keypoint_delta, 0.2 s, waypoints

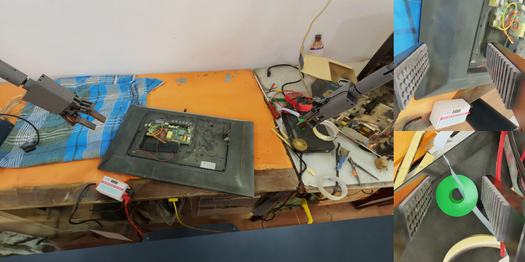R 426 567 480, -29 94 20, 56 0 83, 44. L -344 505 419, 59 80 0, 80 -59 5, 51. Base. Head -6 53. Camera 634, 1 80 60, 100 -1 0

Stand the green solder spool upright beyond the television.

R500501501505501505498500494 L500500500504497500496503500 B500500500 E500499
